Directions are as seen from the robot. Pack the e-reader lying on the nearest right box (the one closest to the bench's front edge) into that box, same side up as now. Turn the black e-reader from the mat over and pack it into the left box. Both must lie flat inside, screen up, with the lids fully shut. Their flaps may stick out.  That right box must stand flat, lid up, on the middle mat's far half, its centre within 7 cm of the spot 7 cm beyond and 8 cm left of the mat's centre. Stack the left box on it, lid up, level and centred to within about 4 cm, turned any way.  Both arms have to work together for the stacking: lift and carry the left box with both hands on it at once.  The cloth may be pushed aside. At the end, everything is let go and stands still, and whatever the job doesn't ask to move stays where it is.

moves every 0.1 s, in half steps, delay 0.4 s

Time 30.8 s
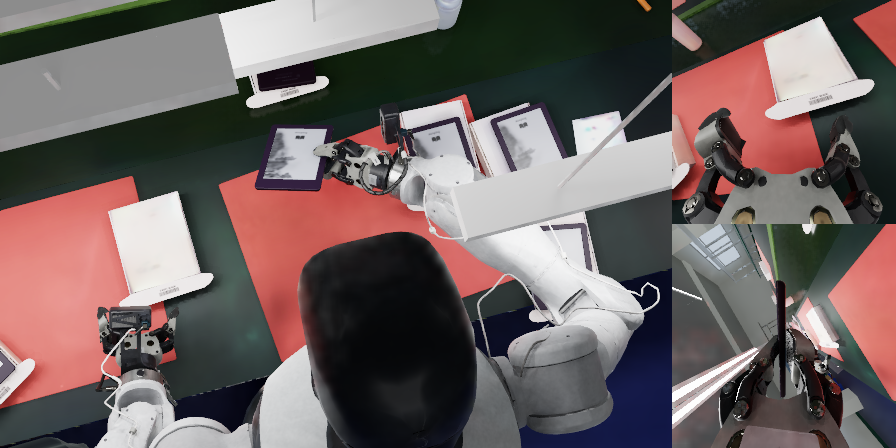C578 R494851361413531537511587453009e609837285 L413881297482549585597523508120e406798187

L487554522
L487544532502502500500
L484524544
L481508549
L488470534
L495444513
L499428506
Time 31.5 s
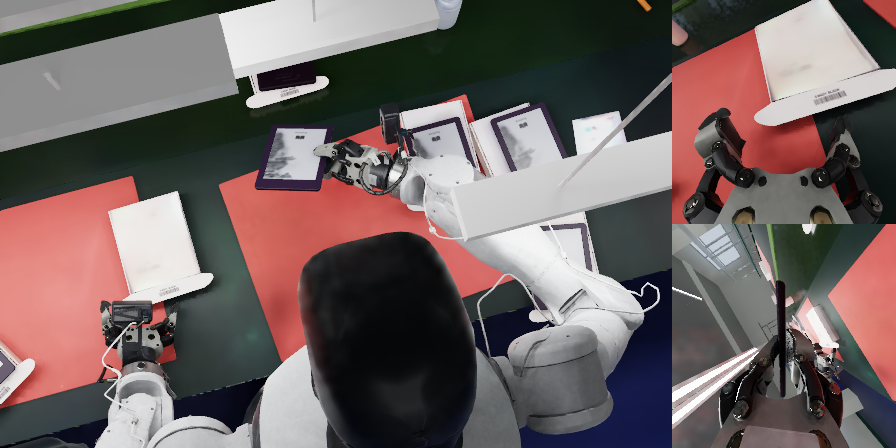C578 R494851361413531537511587453009e609837285 L411892302484549586597522506120e408805190

L500426508
L501452506
L500452508
L496440509
L497440514
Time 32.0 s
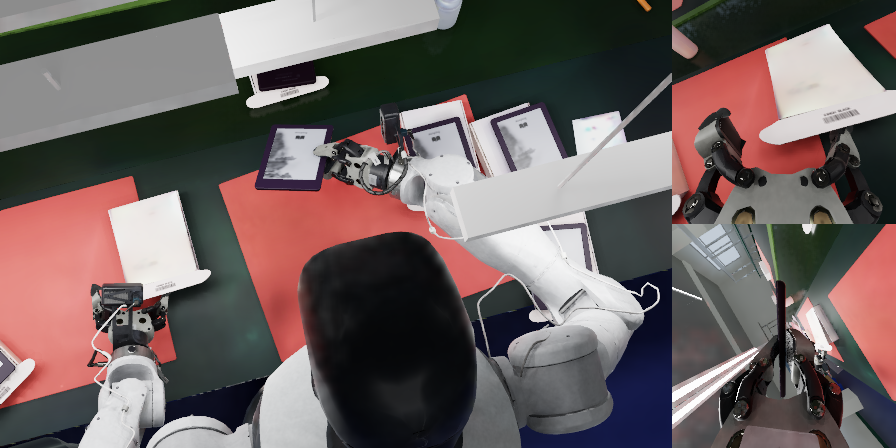C578 R494851361413531537511587453009e609837285 L409882308483549586597522506120e405803192

L496498520e500514508
L492548529e513554517
L492542525
L492486527
L492446529498500500500
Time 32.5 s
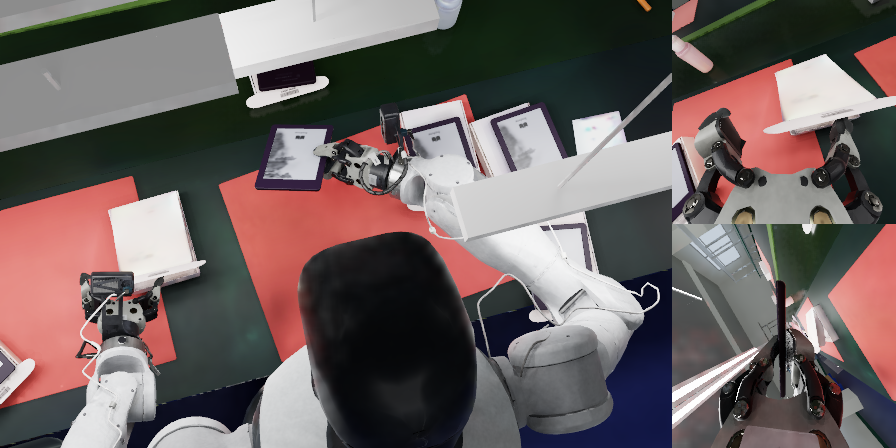C578 R494851361413531537511587453009e609837285 L408870311484548586597523506120e401794193

L494448525
L494450525
L492446529496500499500
L492448529
L492450535498502502500
